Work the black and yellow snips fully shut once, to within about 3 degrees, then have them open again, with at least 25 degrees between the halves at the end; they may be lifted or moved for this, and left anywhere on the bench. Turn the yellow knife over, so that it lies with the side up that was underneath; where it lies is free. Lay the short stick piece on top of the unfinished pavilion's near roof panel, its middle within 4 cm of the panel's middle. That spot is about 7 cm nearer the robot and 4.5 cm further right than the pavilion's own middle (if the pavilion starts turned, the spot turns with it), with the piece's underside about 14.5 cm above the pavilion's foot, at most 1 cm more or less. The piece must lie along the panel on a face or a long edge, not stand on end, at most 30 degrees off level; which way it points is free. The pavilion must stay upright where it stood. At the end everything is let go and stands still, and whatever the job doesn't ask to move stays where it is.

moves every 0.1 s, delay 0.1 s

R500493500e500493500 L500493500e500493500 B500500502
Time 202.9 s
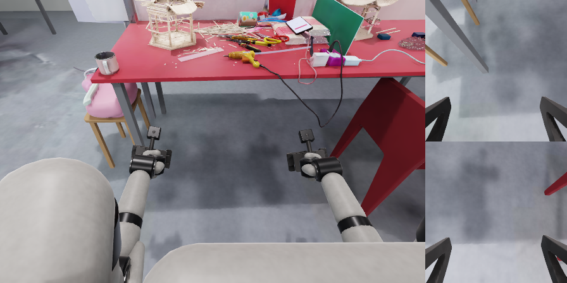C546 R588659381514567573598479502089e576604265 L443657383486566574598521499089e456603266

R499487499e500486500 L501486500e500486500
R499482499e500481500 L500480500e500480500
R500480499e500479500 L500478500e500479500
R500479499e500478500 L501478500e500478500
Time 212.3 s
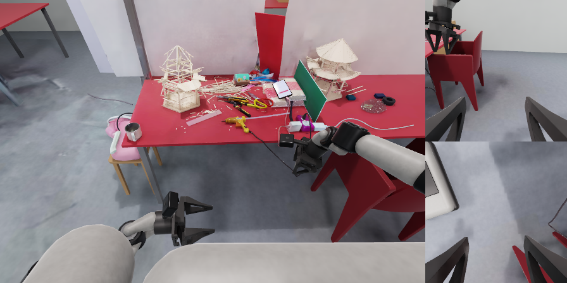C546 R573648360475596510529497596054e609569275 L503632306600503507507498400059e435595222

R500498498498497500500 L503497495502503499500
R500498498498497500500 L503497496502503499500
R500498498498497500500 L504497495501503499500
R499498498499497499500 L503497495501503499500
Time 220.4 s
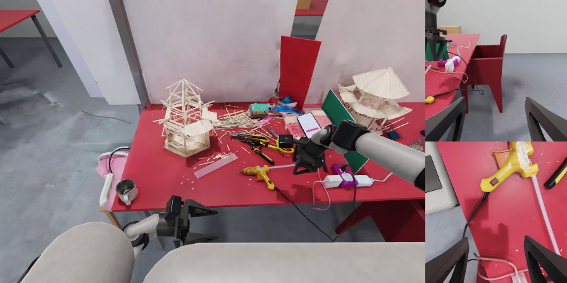C546 R571646364475597506522499598055e609566281 L504629306600501502502500400059e434593226

B519504500
B519504500
B519505500
B518505500
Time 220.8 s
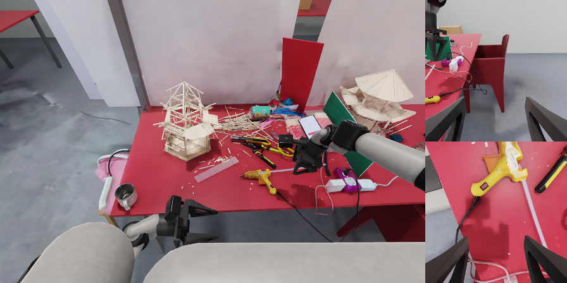C547 R571650359475597508526499596055e605570274 L501633304600501498498500400059e427597227

B518505500
B518505500
B518504500
B519504500
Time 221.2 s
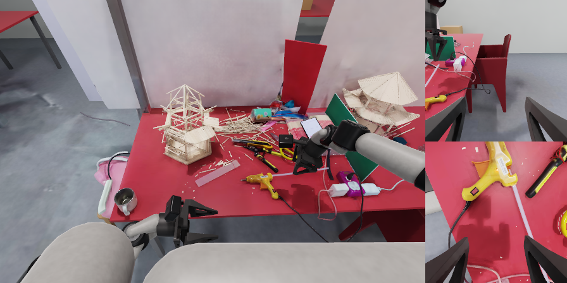C546 R569645358475597507524499597055e605565274 L501628302600501500500500400059e429592223

B519504500
B519504500
B518505500
B518505500
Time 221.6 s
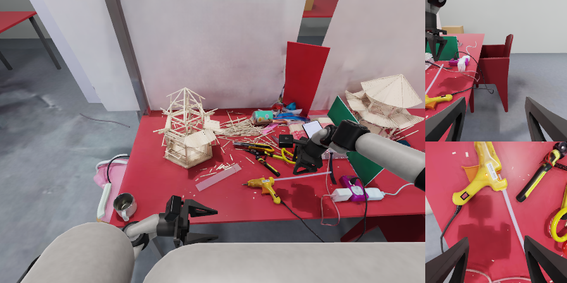C546 R567649364475597507524499597055e603569280 L499632308600501500500500400059e427596229

B518505500
B518504500
B519504500
B519504500
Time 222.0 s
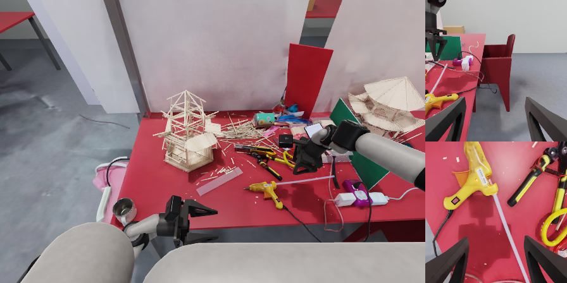C546 R569647359475597507523499597055e606568276 L501631302600501501501500400059e430594223

B519505500
B518505500
B518505500
B518504500
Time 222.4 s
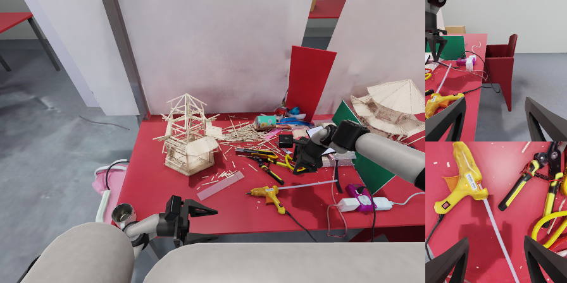C546 R571650358475597507523499597055e608570275 L504633301600501501501500400059e432597222

B518504500
B518504500
B519505500
B519505500
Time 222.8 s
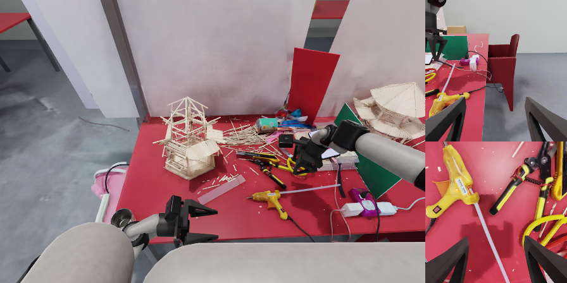C546 R571649362475597507524499597055e607569278 L503632305600501501501500400059e431596226

B519505500
B519505500
B518504500
B518504500
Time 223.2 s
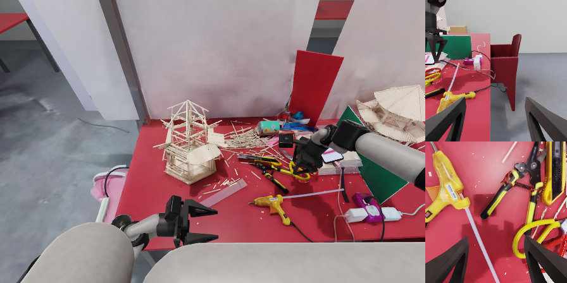C546 R570649362475597507523499597055e607569278 L503632305600501501501500400059e431596225

B518504500
B518504500
B518505501
B518505500
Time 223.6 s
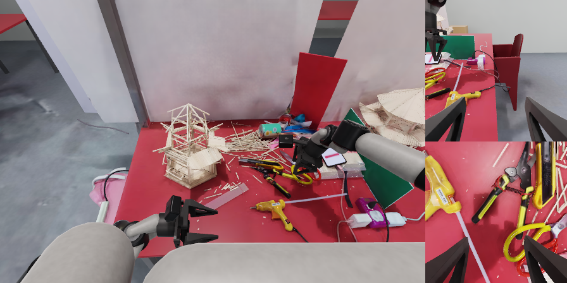C546 R571645357475597507524499597055e607565273 L503628300600501500500500400059e431592221

B518505500
B519505500
B519504500
B519504500
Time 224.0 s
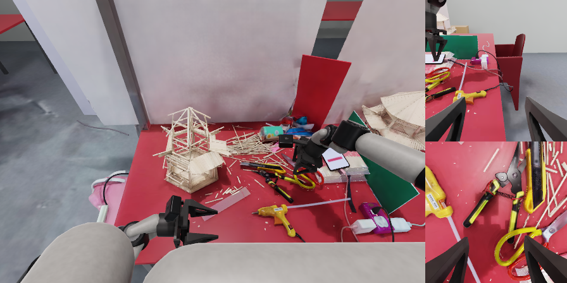C546 R568645361475597507524499597055e604566277 L500628304600501501501500400059e428592225

B519504500
B518504500
B518505500
B518505500
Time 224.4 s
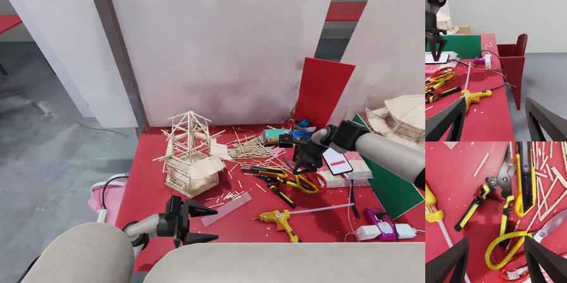C546 R572653363475597507523499597055e609573280 L505636306600501501501500400059e433600227

B518505500
B519505500
B519504500
B519504500
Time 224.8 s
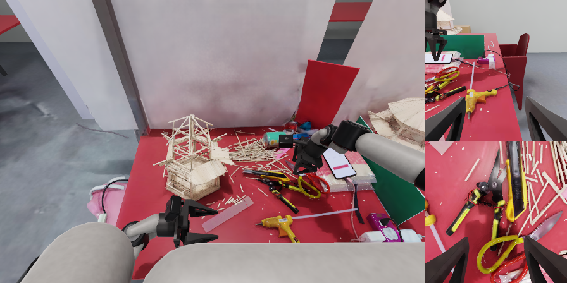C546 R573649359475597507524499597055e610569276 L505632303600501501501500400059e434596223

B518504500
B518504500
B518505500
B513504500
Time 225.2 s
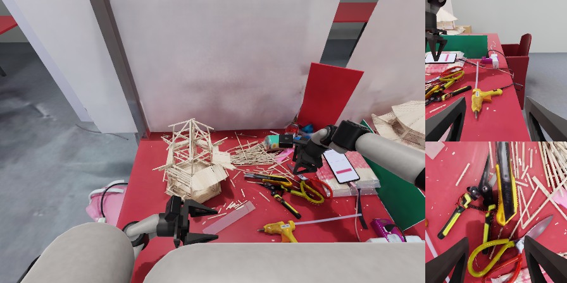C545 R570647362475597507525499597055e606568278 L502630306600501500500500400059e429594228

B509503500
hold
hold
hold
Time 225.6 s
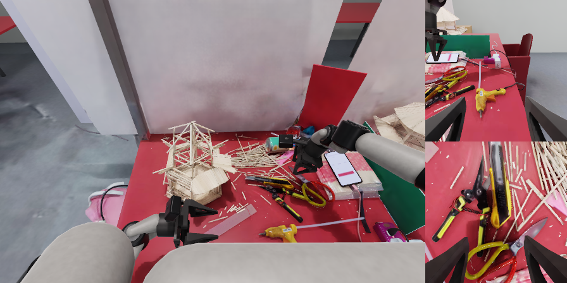C546 R569648355475597507523499597055e606569272 L502631298600501501501500400059e430595219

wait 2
R493512504499498496493
R486524508498497491493
R481520505497497494500
R478518506498497495500
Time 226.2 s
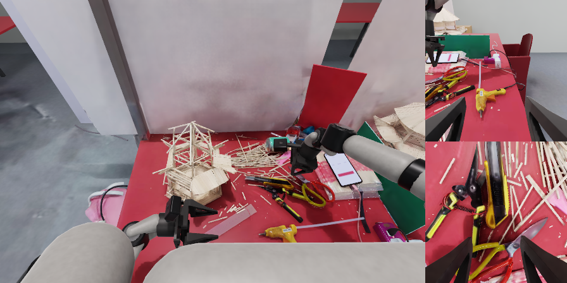C546 R567655356483598504520499598047e601571275 L502631298600501501501500400059e430595219

R486520511499497491500
R484518506498498493500
R481515504498498496500
R488514507499499495500
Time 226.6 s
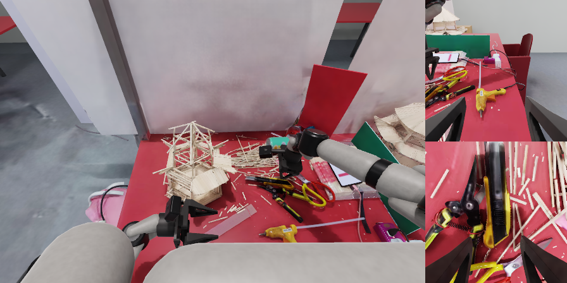C546 R562663359493600502517499599047e592575281 L502631298600501501501500400059e430595219

R489513505498498495500
R487511502498498497500
R491508502
R495507501
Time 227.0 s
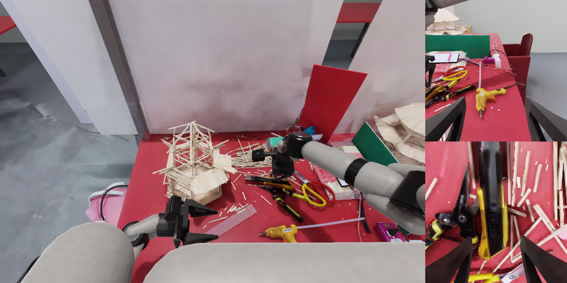C546 R559668361499600500515500599047e585578285 L502631298600501501501500400059e430595219

R497507501
R498504502
R497504501
R498506501
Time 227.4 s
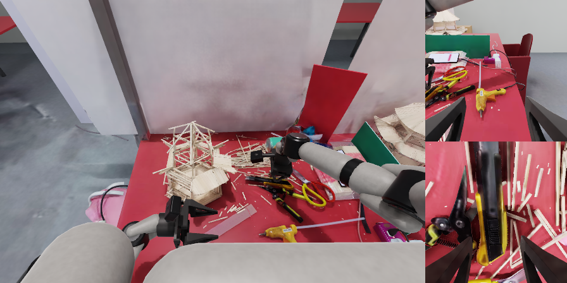C546 R559670361500600500515501599047e583578286 L502631298600501501501500400059e430595219

R498508500
R498506500
R497503500
R497500501
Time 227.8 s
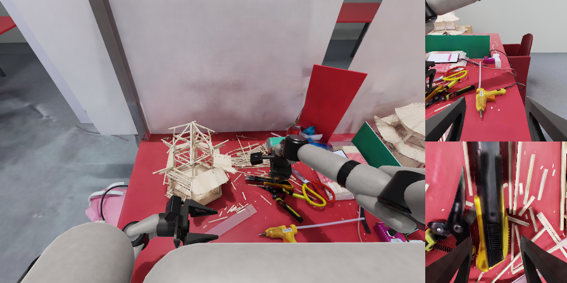C546 R559673361499600499515501599047e581579286 L502631298600501501501500400059e430595219

R498500501
hold
hold
hold
hold
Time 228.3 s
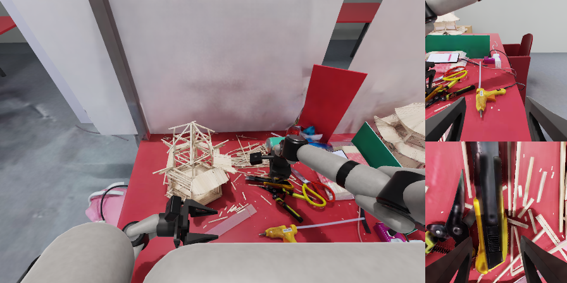C546 R559673361499600500515500599047e581579286 L502631298600501501501500400059e430595219

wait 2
R500503499
R499506498
R499508497
R499508499
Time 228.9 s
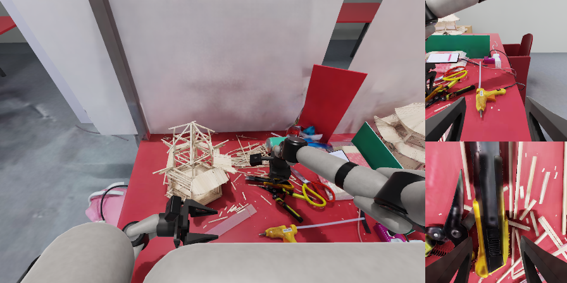C546 R559675361499600500515500599047e580580286 L502631298600501501501500400059e430595219

R500506501
R499504501
R498502503
R499500504
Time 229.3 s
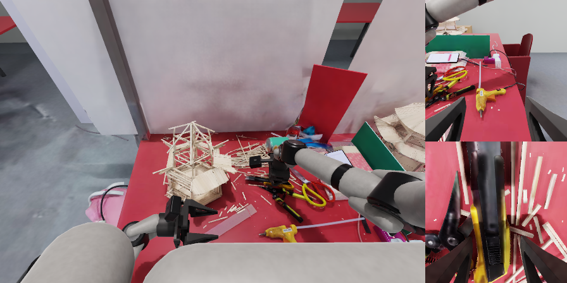C546 R559678361499600500515500599047e578581287 L502631298600501501501500400059e430595219

R500499504
R500499504
R500501503
R499502503
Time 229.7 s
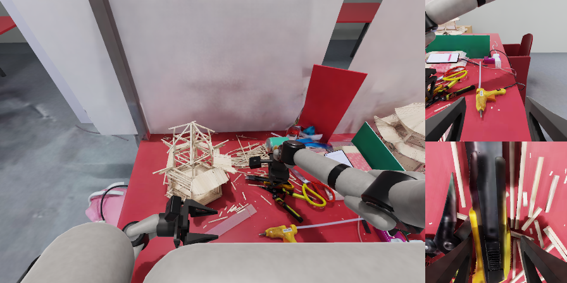C546 R559679362499600499515501599047e576581288 L502631298600501501501500400059e430595219

R499500502
R499498501
R500498501
R500497501
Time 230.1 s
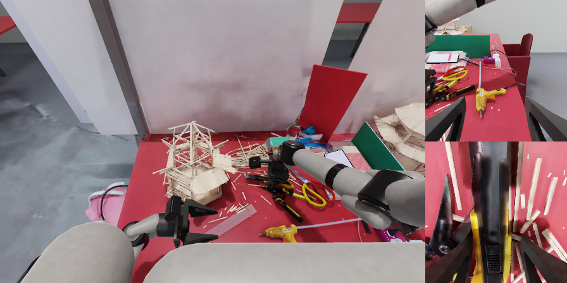C546 R559680362499600500515500599047e575582288 L502631298600501501501500400059e430595219

R500497501
R500497501
R501498500
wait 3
R501499500500500499460
R501499500500500499460
R499499500500500500463
R499498500500500500463
